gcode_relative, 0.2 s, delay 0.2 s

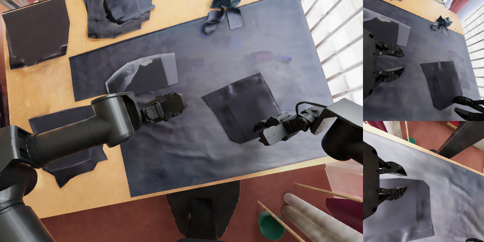R 339 -233 34, -16 30 -94, 89 45 -1, 36. L 462 102 82, 36 -36 -86, -91 -33 -24, 36. Camera 303 3 815, 11 11 -99, 2 -99 -11

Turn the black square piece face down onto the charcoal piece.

T1 G91 G1 X1.9 Y-3.2 Z-0.2 A0.0 B0.0 C0.0 S36.2
T2 G91 G1 X-6.2 Y-10.4 Z-1.3 A-0.6 B0.4 C0.0 S36.4
